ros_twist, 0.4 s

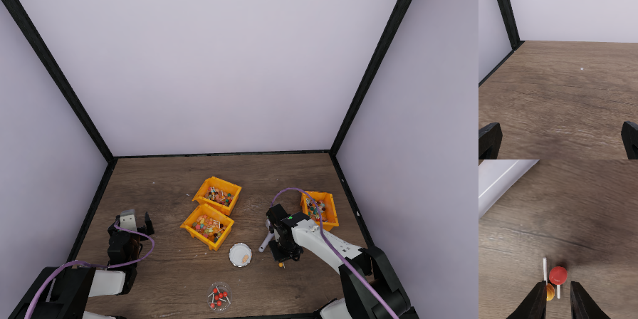R 215 -213 32, -2 -2 -100, 22 -98 1, 17. L 361 330 97, 95 20 -23, 20 -98 -5, 87. Camera -55 -30 873, 66 -5 -75, -5 -100 1

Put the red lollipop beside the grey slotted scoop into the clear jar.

right_twist: {linear: {x: 0.003, y: 0.001, z: 0.000}, angular: {x: 0.00, y: 0.01, z: 0.00}}
right_gripper: {position: 0.017}
left_twist: {linear: {x: 0.000, y: 0.000, z: 0.000}, angular: {x: 0.00, y: 0.00, z: 0.00}}
left_gripper: {position: 0.088}
